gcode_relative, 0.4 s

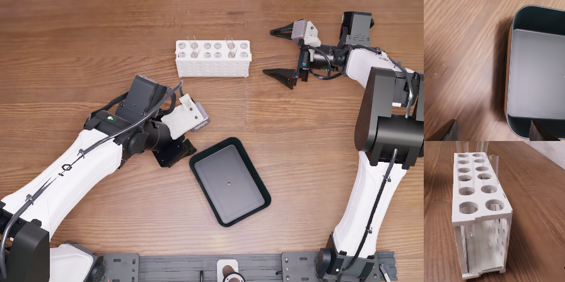R 474 -144 91, 22 96 -17, 98 -21 3, 96. L 261 50 98, 12 -49 -86, -85 -51 17, 46. Camera 44 -11 906, 26 1 -97, -1 -100 -1

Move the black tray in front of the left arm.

T1 G91 G1 X-0.8 Y0.3 Z-1.3 A0.0 B0.4 C0.1 S96.2
T2 G91 G1 X0.0 Y0.2 Z0.3 A0.1 B0.0 C0.1 S45.3
